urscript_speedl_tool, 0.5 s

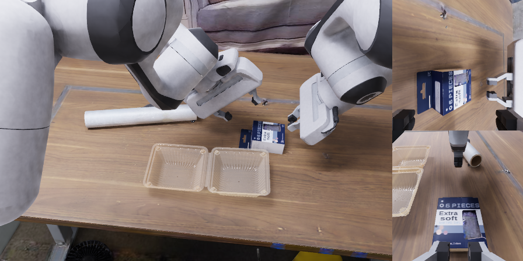R 247 633 685, -61 78 12, 19 0 98, 17. L 117 610 709, 69 71 -14, 69 -71 -14, 78. Camera 717, 0 70 72, 100 -1 0

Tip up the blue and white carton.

speedl(in_tool([0.003, 0.004, 0.038, 0.01, 0.00, -0.01]), a=5) # right
rq_move(191) # right
speedl(in_tool([0.000, 0.000, 0.000, 0.00, 0.00, 0.00]), a=5) # left
rq_move(0) # left
